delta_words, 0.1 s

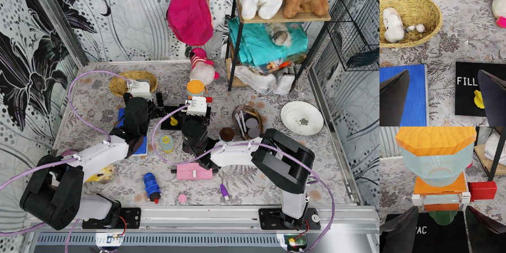R -2 680 483, 9 -2 100, 99 6 -9, 56. L -177 694 516, 3 25 97, 100 -1 -3, 81. Camera 852, -3 86 50, 100 3 0

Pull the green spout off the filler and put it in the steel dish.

R left 1 down 16 away 13 tipnear 1 tipright 2 close 1 L tipaway 0 open 1
